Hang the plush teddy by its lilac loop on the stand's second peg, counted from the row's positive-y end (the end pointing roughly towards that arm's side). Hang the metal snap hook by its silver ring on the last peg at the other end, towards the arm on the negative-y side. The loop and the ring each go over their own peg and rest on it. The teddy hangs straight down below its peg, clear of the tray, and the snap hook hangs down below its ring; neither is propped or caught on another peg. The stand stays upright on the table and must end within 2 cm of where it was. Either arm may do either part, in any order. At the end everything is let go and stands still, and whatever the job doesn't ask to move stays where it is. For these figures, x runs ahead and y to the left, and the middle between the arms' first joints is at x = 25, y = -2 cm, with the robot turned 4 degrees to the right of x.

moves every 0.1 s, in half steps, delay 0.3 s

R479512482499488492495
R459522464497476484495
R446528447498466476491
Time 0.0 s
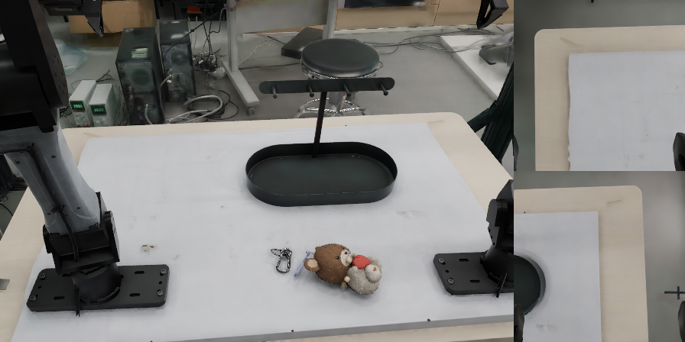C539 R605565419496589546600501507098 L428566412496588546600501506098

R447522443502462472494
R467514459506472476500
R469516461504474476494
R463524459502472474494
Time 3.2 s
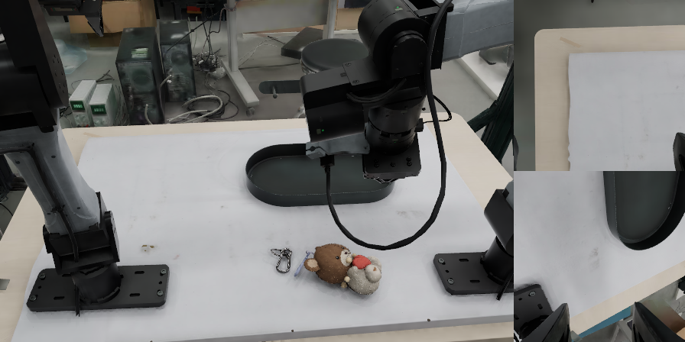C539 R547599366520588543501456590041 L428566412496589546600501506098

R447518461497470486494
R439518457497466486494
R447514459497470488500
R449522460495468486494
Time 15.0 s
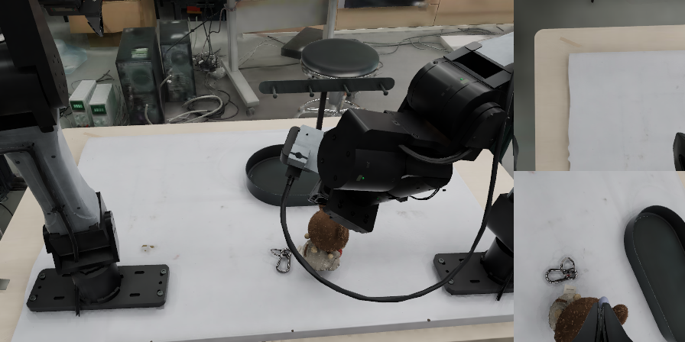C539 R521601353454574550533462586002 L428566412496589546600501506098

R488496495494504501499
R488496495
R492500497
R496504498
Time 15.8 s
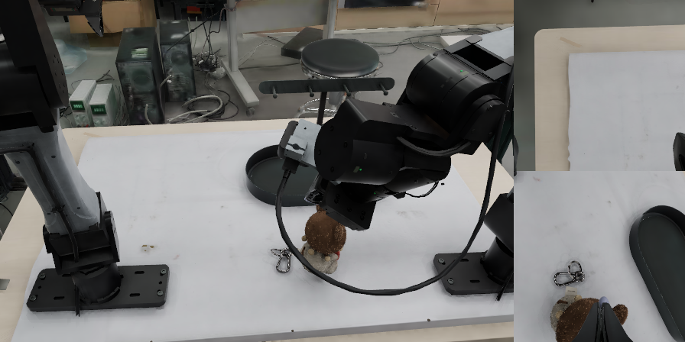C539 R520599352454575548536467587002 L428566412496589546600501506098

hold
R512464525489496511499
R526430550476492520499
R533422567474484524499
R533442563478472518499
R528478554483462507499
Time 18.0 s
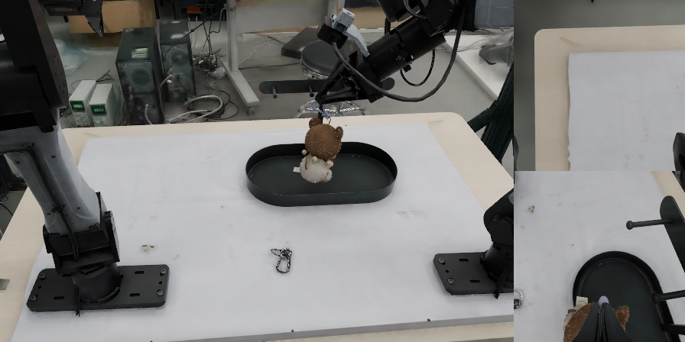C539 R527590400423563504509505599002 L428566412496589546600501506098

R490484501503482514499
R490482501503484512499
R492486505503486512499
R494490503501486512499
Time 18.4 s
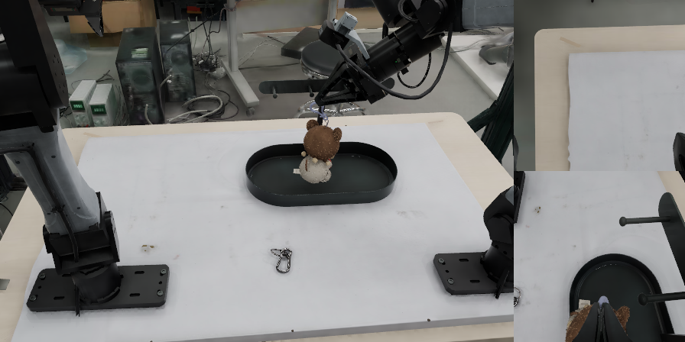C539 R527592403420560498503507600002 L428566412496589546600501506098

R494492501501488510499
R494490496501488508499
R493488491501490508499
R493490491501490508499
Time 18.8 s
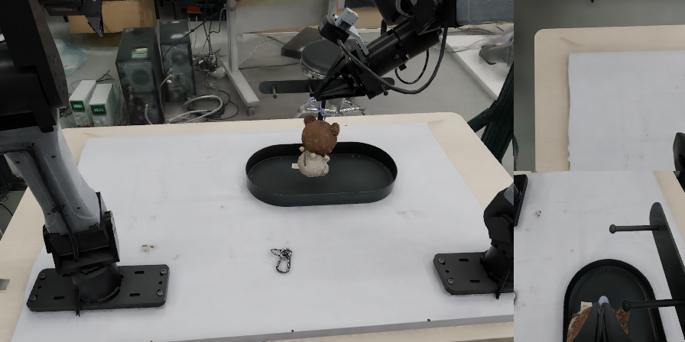C539 R527591406418558496500507600002 L428566412496589546600501506098

R495490492501492508499
R495492492501492508499
R495490490501492506499
R495492492501494506499
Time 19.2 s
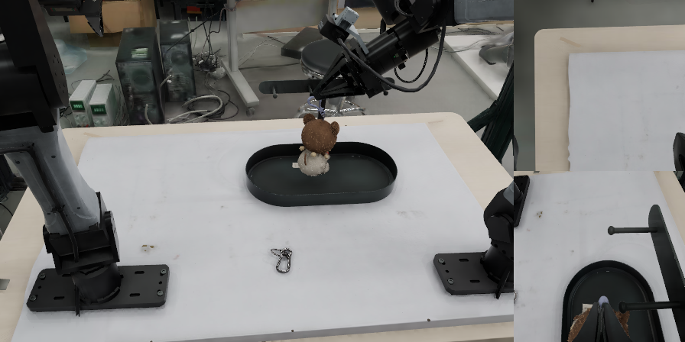C539 R526591406418557495498507600002 L428566412496589546600501506098

R497494494502496504499
R498496496
hold
hold
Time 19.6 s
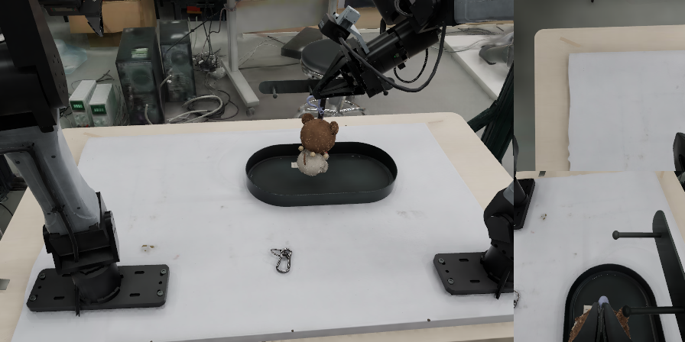C539 R526590406417555493496506600002 L428566412496589546600501506098

hold
R500502502
R499502506
R499502510
R499502514
R499500514
R501500510
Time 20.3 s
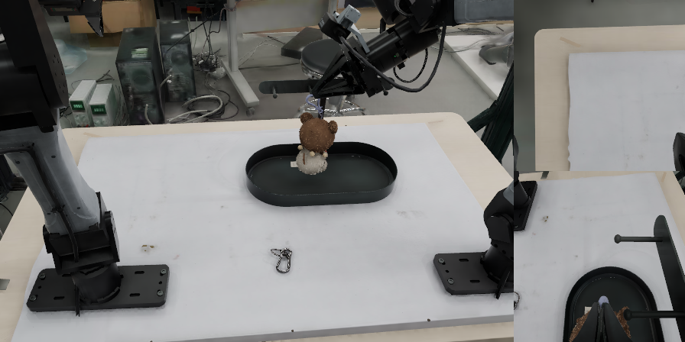C539 R526590405416554492495506600002 L428566412496589546600501506098

R501500506
R501502506
R500502504
R500502504
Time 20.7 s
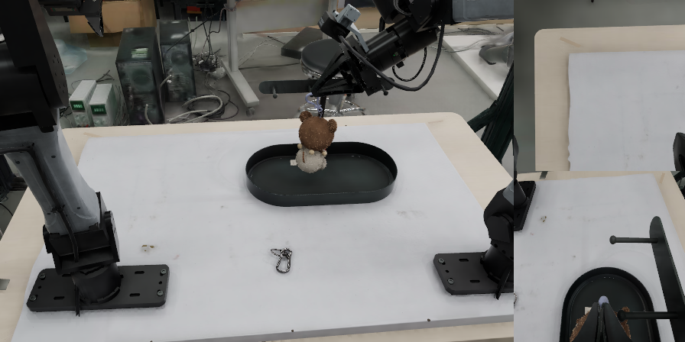C539 R526590406416554493495505600002 L428566412496589546600501506098

R500502504
hold
hold
hold
hold
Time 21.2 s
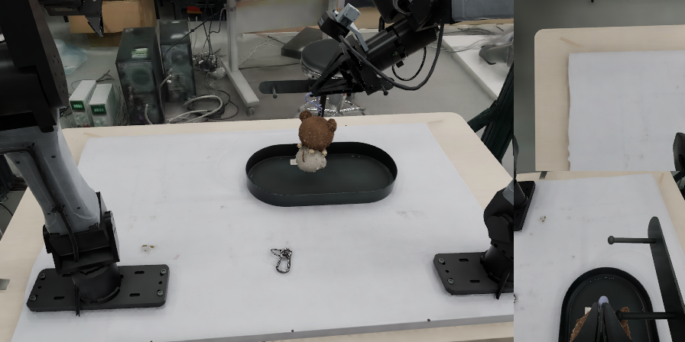C539 R525590407416554493495505600002 L428566412496589546600501506098

hold
R502500502
R502502504
R501500506
R499500506
R499498506
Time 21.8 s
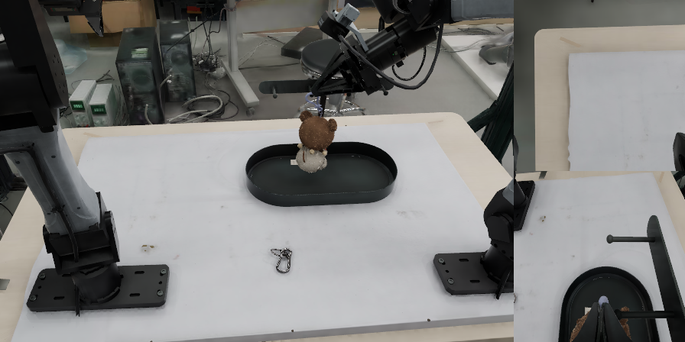C539 R526590407417555493495506600002 L428566412496589546600501506098

R499498506
R499498506
R499500506
R500498504
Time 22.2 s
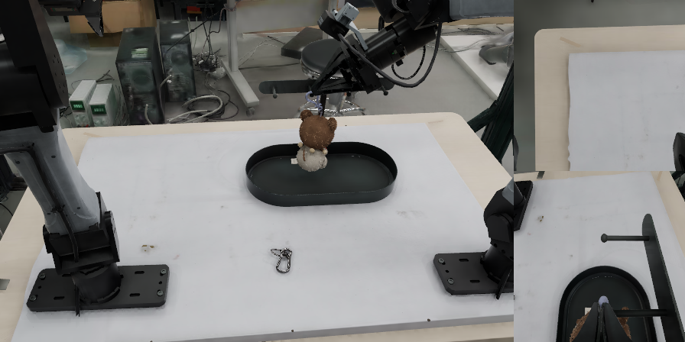C539 R526590408417555493496506600002 L428566412496589546600501506098

R500498504
R500498504
R499498506
R499500508
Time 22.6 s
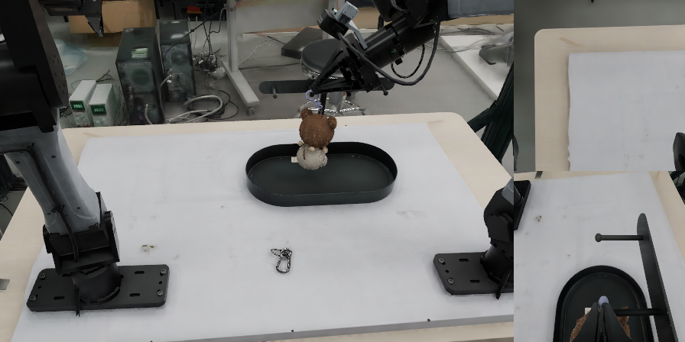C539 R526590410417555493496506600002 L428566412496589546600501506098

R499498510
R499500510
R497500508
R498500504
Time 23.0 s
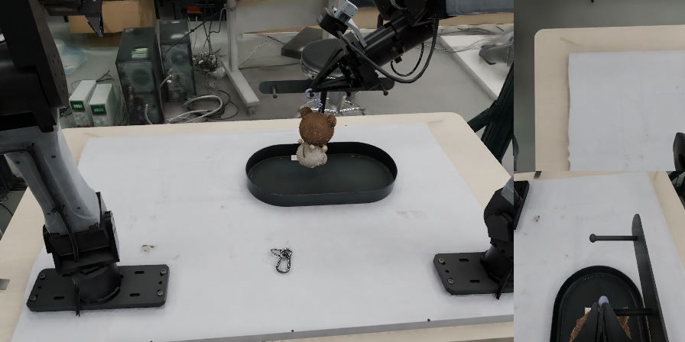C539 R526590411417555493496506600002 L428566412496589546600501506098

hold
hold
hold
hold
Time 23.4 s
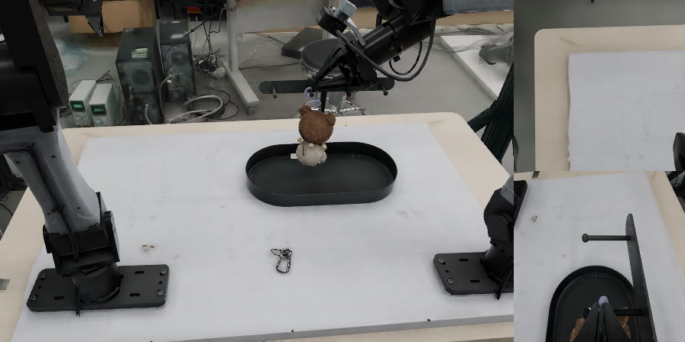C539 R526590412417555493496506600002 L428566412496589546600501506098

R500500500
R500502500500500500514
R500502500500500500509
R500502500500500500505
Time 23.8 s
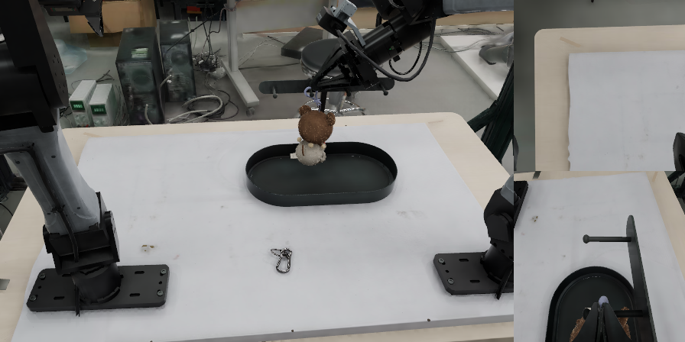C539 R526590412417555493495506600002 L428566412496589546600501506098

hold
hold
hold
hold
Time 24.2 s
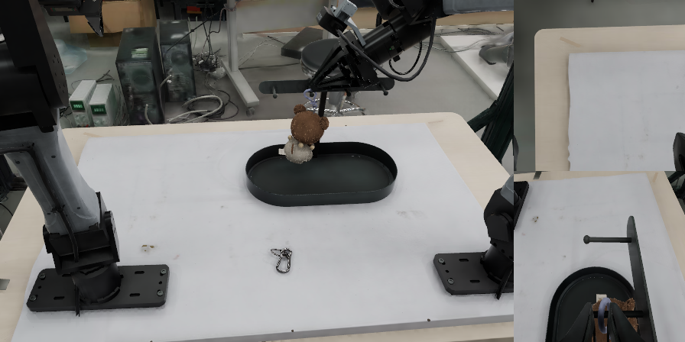C539 R526590412416554493495506600011 L428566412496589546600501506098

R516492503498502498500
R532484505
R551470512498512496500
R563460515501520494500
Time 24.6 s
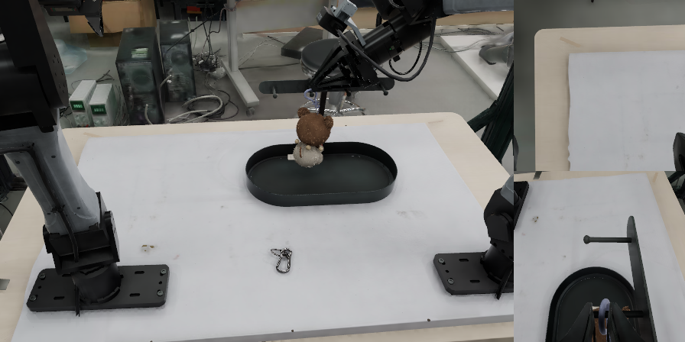C539 R526590412417555492495506600011 L428566412496589546600501506098

R551462510502518496500
R553456512505526492500
R561458515501534486500
R572462522498544482500
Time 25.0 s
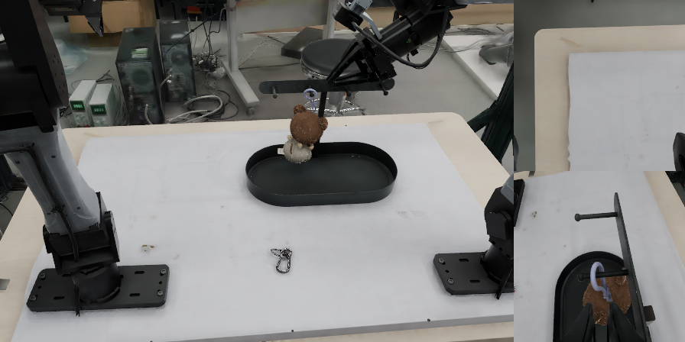C539 R534588414418557495503513599011 L428566412496589546600501506098

R576464526496550480500
R578468527492552477500
R582470525490554477500
R588468529492554477500
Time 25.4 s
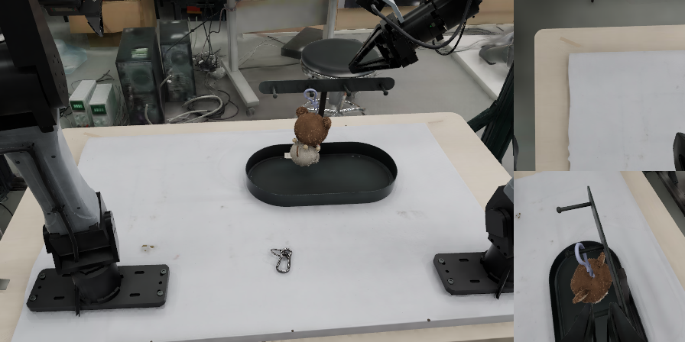C539 R544583417422562507520513597011 L428566412496589546600501506098

R592466528492554477500
R567474520497540484500
R561476517497534484500
R557480513495532486500
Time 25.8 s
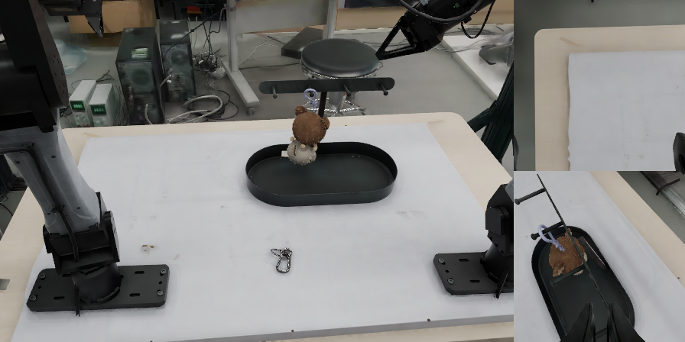C539 R556579421432571521545517588011 L428566412496589546600501506098

R559478517497532486500
R547488514497526488500
R541494511495522490500
R535496509495520490500
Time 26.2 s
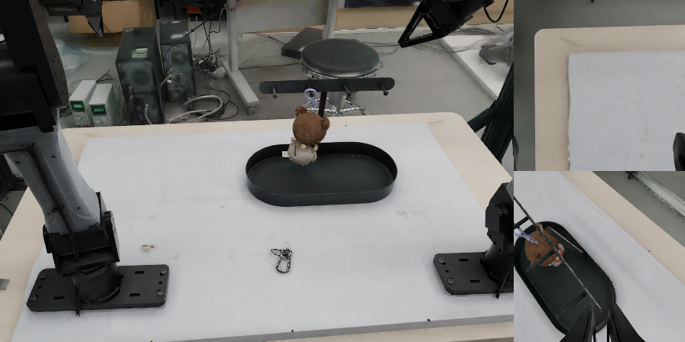C539 R565575424441575530560515579011 L428566412496589546600501506098

R531496509495518492500
R528496506495516492500
R528496506497516492500
R528498506497516492500
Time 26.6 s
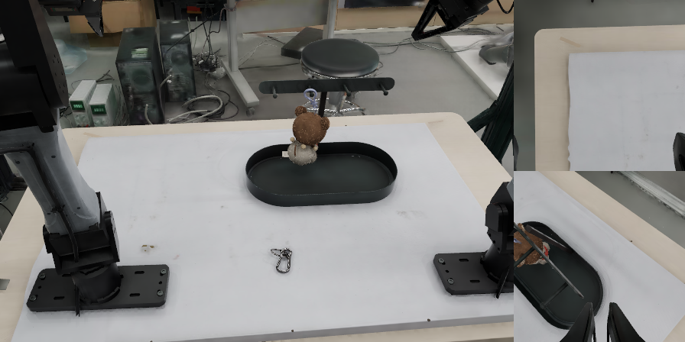C539 R571573426447578534567514573011 L428566412496589546600501506098

R528498506497516492500
R524498504495514494500
R518500504497510494500
R512502501496508496500
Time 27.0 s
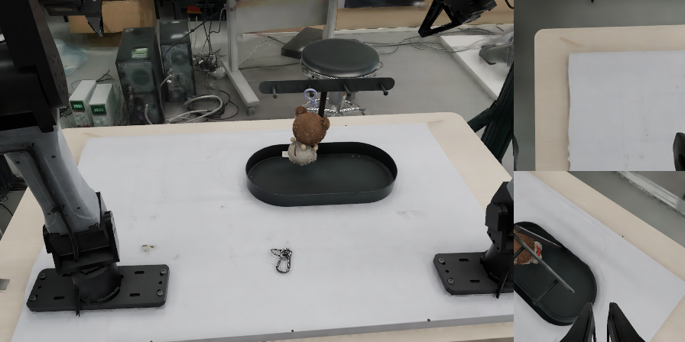C539 R574572427451579536571513569011 L428566412496589546600501506098

R510502501498506496500
R510502499498506496500
R508500499498506496500
R506500499498506496500
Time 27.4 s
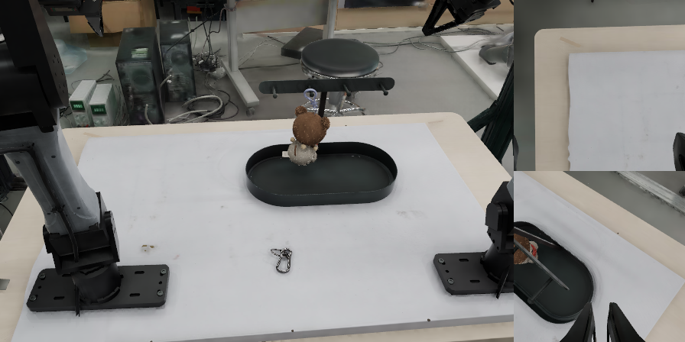C539 R575572428452580536573513567011 L428566412496589546600501506098

R504500500
hold
hold
hold
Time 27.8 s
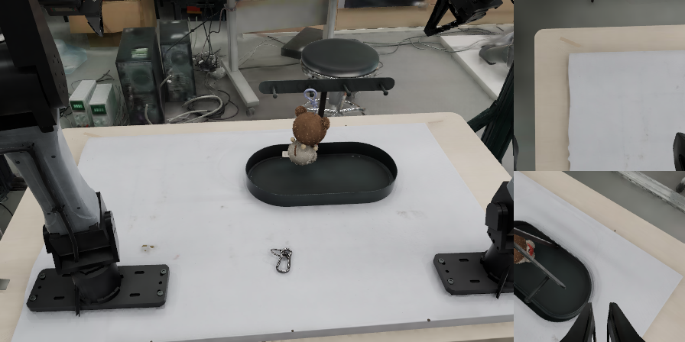C539 R576572428454581537575513565011 L428566412496589546600501506098

hold
hold
L517514485506514504494
L535526469511528511494
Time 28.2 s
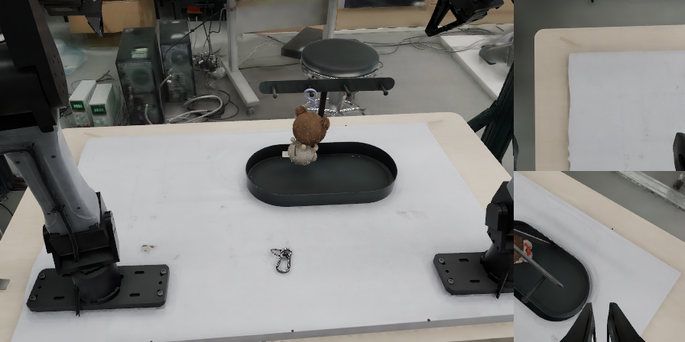C539 R577572428456582537576512564011 L428566412496589546600501506098

L552534452515540513492
L559530447519548516494
L560534449519552518491
L562540453519554518494
L562542455517554517492
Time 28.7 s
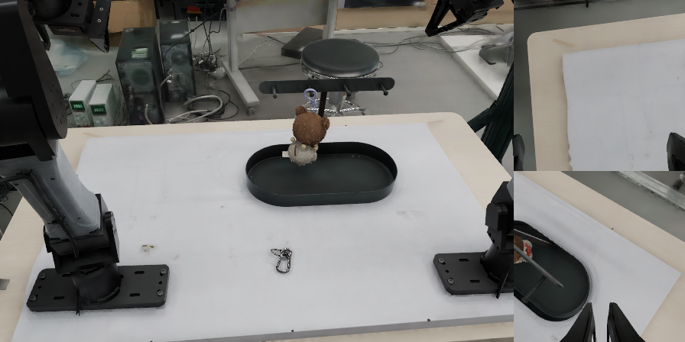C539 R577572428456582537576512564011 L432571407498586552600506495089

L562542453517552517494
L562542453517552517491
L560542453519552518494
L558542455519550518491
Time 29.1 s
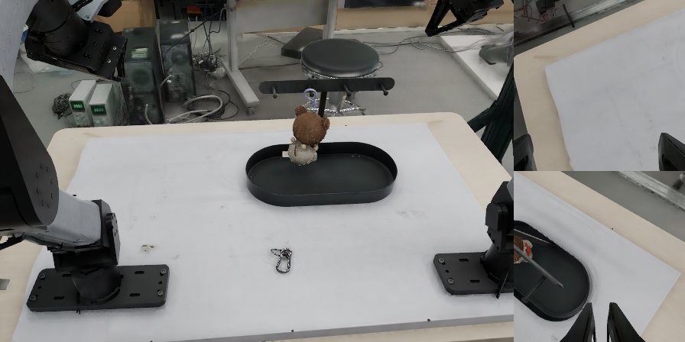C539 R577572428456582537576512564011 L441577398504580560594516471078

L556542455519550518494
L552544454516546519491
L548542454518544520494
L544540456518540520491
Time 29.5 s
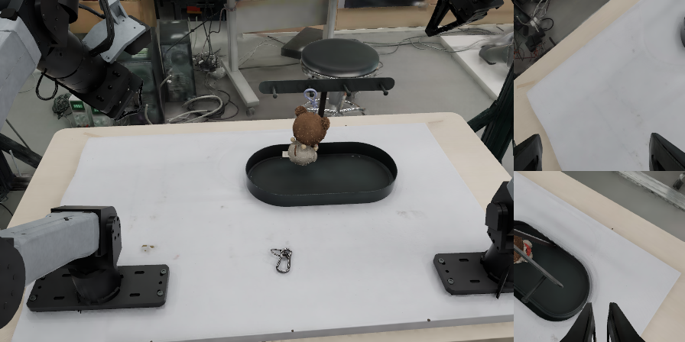C539 R577572428456582537576512564011 L450583391514574566583527452068

L538542459520534520494
L533540465521528518491
L525540470523520516494
L520538476525514514491
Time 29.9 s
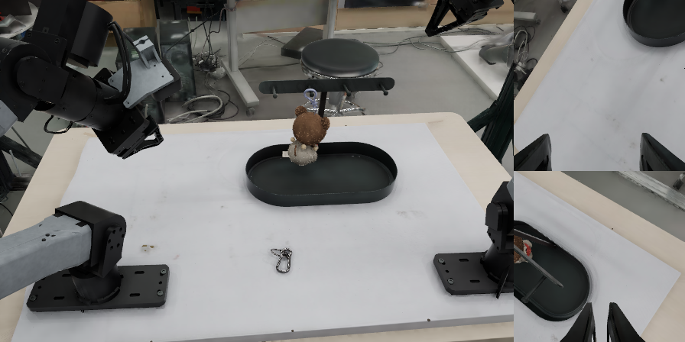C539 R577572428456582537576512564011 L463591380533569565556541428055

L521530484527510508494
L529524488530508503492
L537526485528510502494
L542530479526516502491
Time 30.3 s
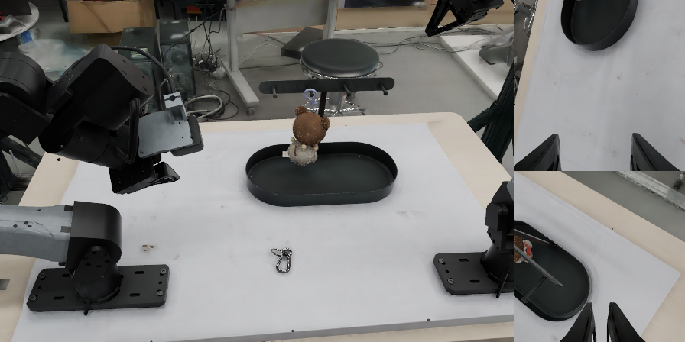C539 R577572428456582537576512564011 L471599370543570557527551418045

L544532476524522502494
L549534470524528504492
L549540468525532510494
L551546470527536516491
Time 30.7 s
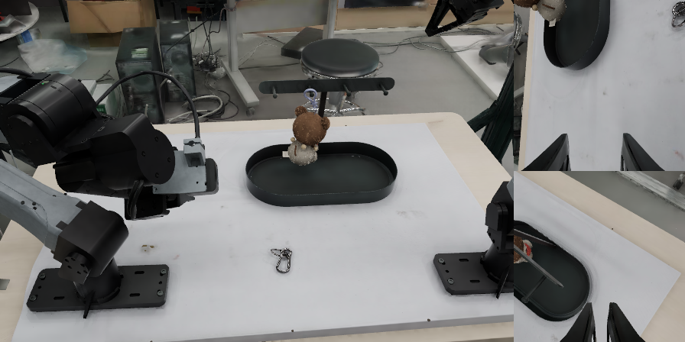C539 R577572428456582537576512564011 L479606363550565557508562422033

L551552472528540520494
L530540482526532520500
L527548486526532524494
L535550485521530518494
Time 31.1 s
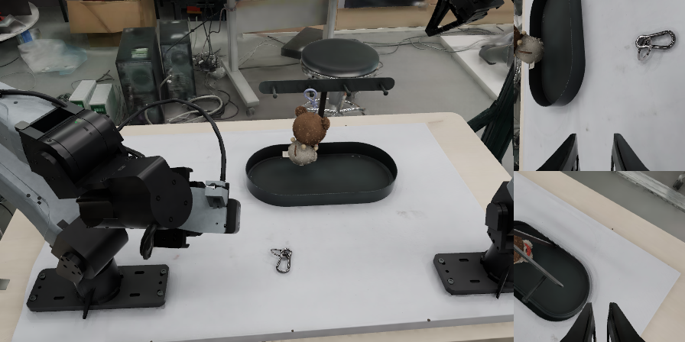C539 R577572428456582537576512564011 L489612356560561553496568427022

L531550487520530520500
L520552498518524522500
L518544502515520517500
L514542503513516517500
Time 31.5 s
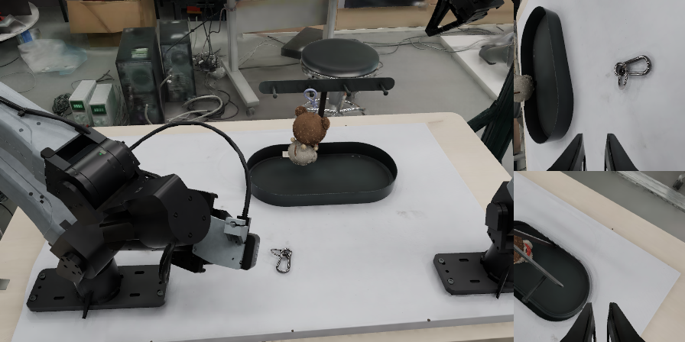C539 R577572428456582537576512564011 L497619352565559548482574435015

L510538501511514515500
L504528502507510513500
L502524504505506508500
L503520506503504506500
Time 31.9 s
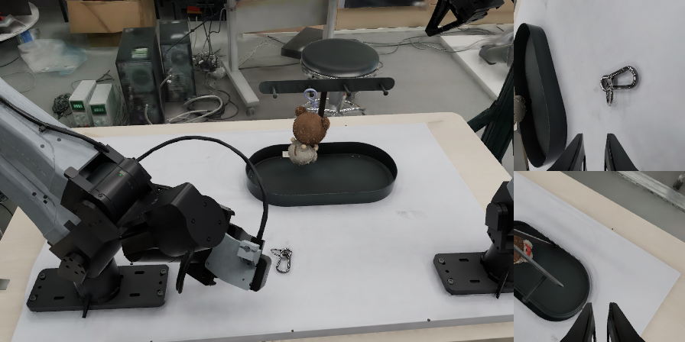C539 R577572428456582537576512564011 L501624352566559546473576441015

L503524506503504506500
L501524508503504506500
L501524508503504506500
L499520506503502506500
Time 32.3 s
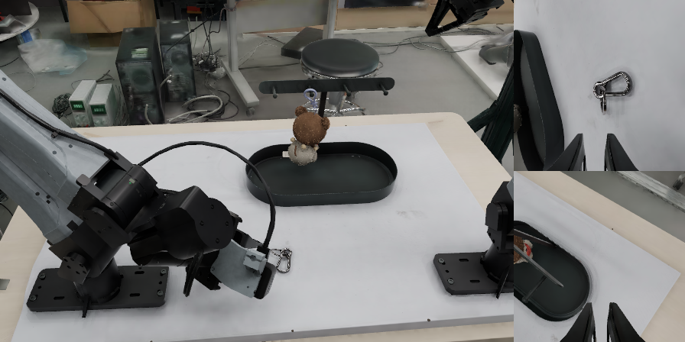C539 R577572428456582537576512564011 L503627352566560545469577443015

L498516504501502506500
L496512504
L496508504
L496506504
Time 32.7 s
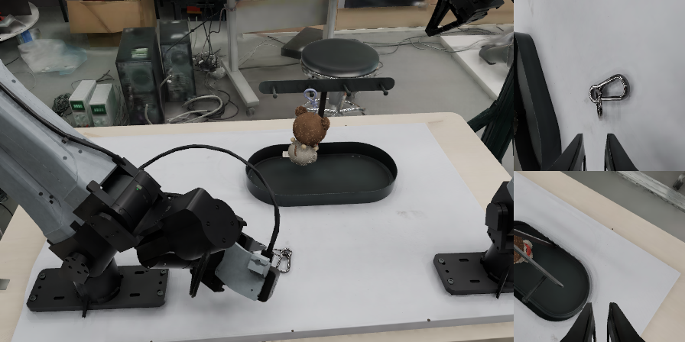C539 R577572428456582537576512564011 L504629353566561545467577445015

L496506504
L498504502
hold
hold
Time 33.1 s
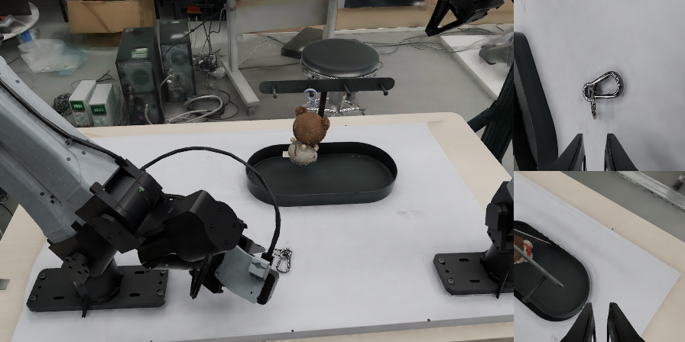C539 R577572428455582537576512564011 L504630353564562545465576445015

hold
L507508509500496496500
L517514513501494494500
L517520517500494498500
L509526517502496504500
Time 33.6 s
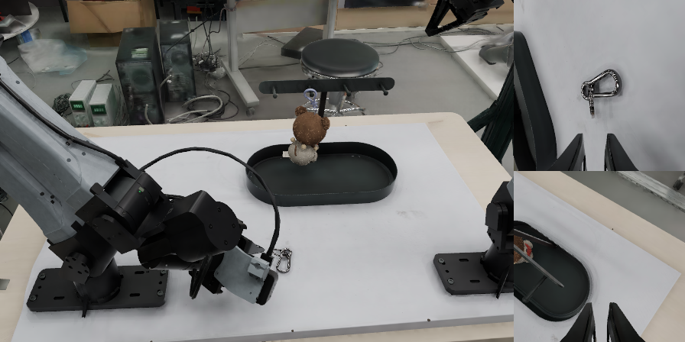C539 R577572428455582537576512564011 L504630353565561545466576445015

L507522513
L509516509500500502500
L507516507
L507516507
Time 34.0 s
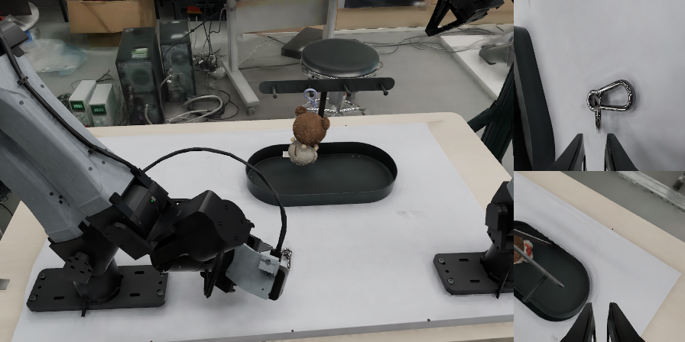C539 R577572428455582537576512564011 L507633356565559547472577443015

L507514507
L508514505502500504500
L504510500
L500508500
